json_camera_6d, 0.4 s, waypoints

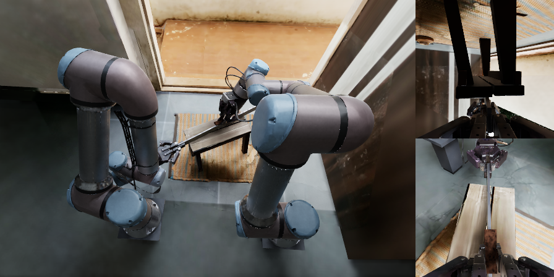R 66 -83 1062, -43 62 66, -50 -77 39, 18. L -119 27 1040, 85 -46 26, -53 -75 40, 7. Camera 1153, 1 -47 -88
{"right": {"position": [0.066, -0.083, 1.062], "rotation": [-0.753, 0.164, -0.638, -0.502, -0.770, 0.394], "gripper": 0.018}, "left": {"position": [-0.119, 0.027, 1.040], "rotation": [-0.016, 0.476, 0.879, -0.530, -0.750, 0.396], "gripper": 0.007}}

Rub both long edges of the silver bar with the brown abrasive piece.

{"right": {"position": [-0.080, -0.007, 1.020], "rotation": [-0.736, 0.141, -0.662, -0.502, -0.770, 0.394], "gripper": 0.000}, "left": {"position": [-0.118, 0.027, 1.041], "rotation": [-0.016, 0.471, 0.882, -0.525, -0.755, 0.393], "gripper": 0.000}}
